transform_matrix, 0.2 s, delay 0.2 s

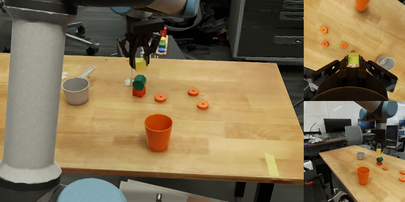R 646 16 140, -1 1 -100, -48 88 1, 32. Camera -432 -143 757, 81 9 -58, 11 -99 0
matrix: -0.878 -0.479 -0.007 0.646 -0.479 0.878 0.006 0.016 0.003 0.009 -1.000 0.140; gripper: 0.032

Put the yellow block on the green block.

matrix: -0.878 -0.479 -0.001 0.670 -0.479 0.878 0.006 0.022 -0.002 0.005 -1.000 0.159; gripper: 0.000
